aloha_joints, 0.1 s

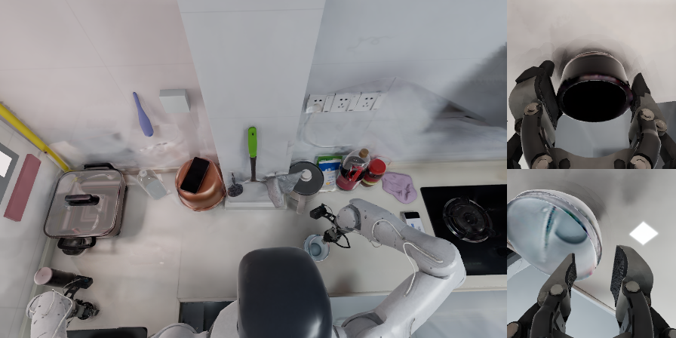R joints 33 -40 -59 -96 28 -7 52, 355 -277 81, -15 25 -96, 49 -82 -29, 36. L joints 151 -7 -112 -58 20 -43 -30, 125 725 19, 0 0 -100, -20 -98 0, 69. Camera 76 33 1307, 46 -1 -89, -4 -100 -1
[2.630, -0.127, -1.953, -1.016, 0.354, -0.750, -0.519, 0.57, 0.574, -0.696, -1.024, -1.677, 0.489, -0.129, 0.906, 0.30]

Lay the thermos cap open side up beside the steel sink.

[2.628, -0.119, -1.937, -1.012, 0.348, -0.749, -0.508, 0.83, 0.556, -0.693, -1.008, -1.673, 0.485, -0.120, 0.904, 0.00]
